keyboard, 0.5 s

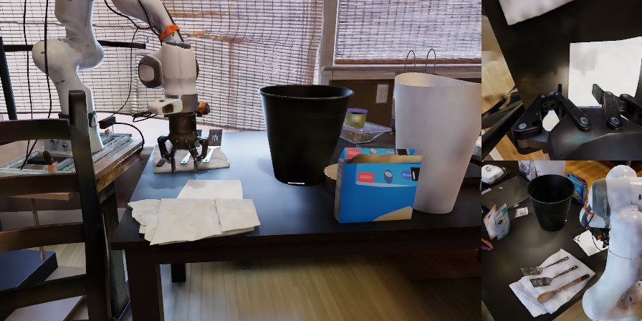R -160 365 1003, 0 100 0, 99 0 -10, 61. Camera 430, 0 32 95, 100 0 0

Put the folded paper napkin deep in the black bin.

> d1 f40 x1
